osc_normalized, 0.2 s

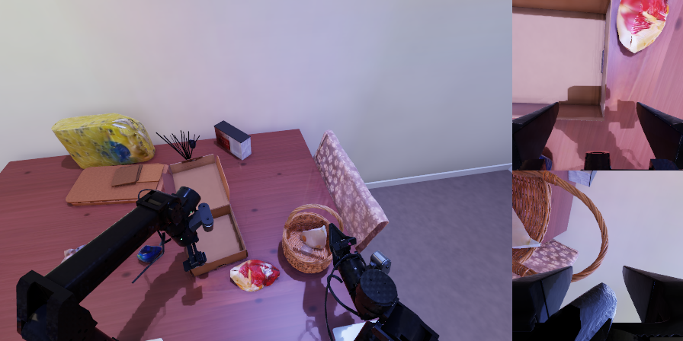R 230 -234 237, 99 11 -8, 4 28 96, 60. L 265 142 128, 0 -17 -98, -94 -33 6, 87. Camera -68 -28 801, 69 -3 -72, -7 -100 -3

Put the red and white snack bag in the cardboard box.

[0.017, -0.020, 0.014, 0.112, 0.010, -0.082, -0.37, -0.033, -0.187, 0.000, -0.013, -0.030, -0.081, -1.00]
